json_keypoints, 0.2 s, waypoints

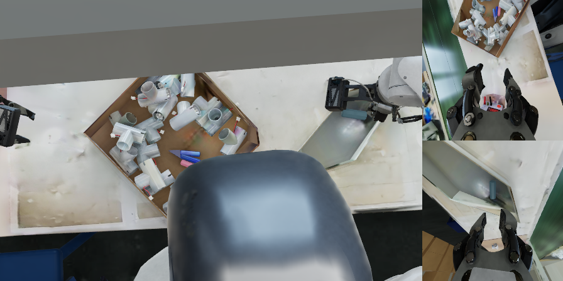R 386 -348 122, 3 0 -100, 97 -23 3, 29. L 369 383 234, 0 -67 -74, -91 30 -28, 42. Camera 126 32 1257, 18 -1 -98, -8 -100 0
{"right": {"points": [382.5, -347.9, 241.9, 361.9, -342.8, 121.3, 409.9, -354.1, 122.7]}, "left": {"points": [368.1, 463.6, 323.3, 340.4, 392.3, 225.9, 396.8, 373.8, 242.9]}}

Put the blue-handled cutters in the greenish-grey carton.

{"right": {"points": [383.9, -342.9, 242.0, 362.5, -338.0, 121.4, 411.0, -349.2, 122.6]}, "left": {"points": [368.5, 463.6, 323.2, 340.1, 392.6, 225.7, 396.8, 373.8, 242.7]}}
